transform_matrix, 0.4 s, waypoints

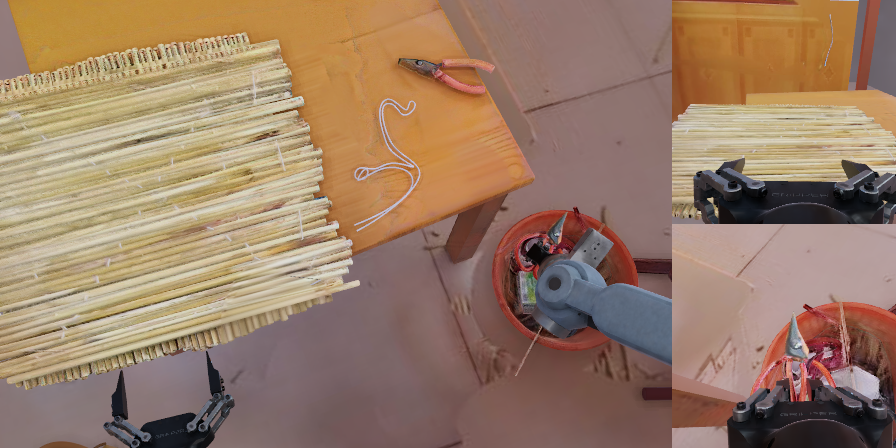R 447 -414 202, 40 -29 -87, -81 -56 -18, 19. L 420 216 569, 95 -13 -27, -14 -99 0, 104. Camera 196 77 1530, 31 -12 -94, -36 -93 0
right matrix: 0.440 -0.806 0.396 0.447 -0.775 -0.563 -0.287 -0.414 0.454 -0.181 -0.872 0.202; gripper: 0.019
left matrix: 0.266 -0.137 0.954 0.420 -0.036 -0.991 -0.132 0.216 0.963 0.001 -0.268 0.569; gripper: 0.104

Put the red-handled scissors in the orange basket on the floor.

right matrix: 0.428 -0.820 0.380 0.443 -0.781 -0.547 -0.302 -0.424 0.455 -0.168 -0.874 0.141; gripper: 0.000
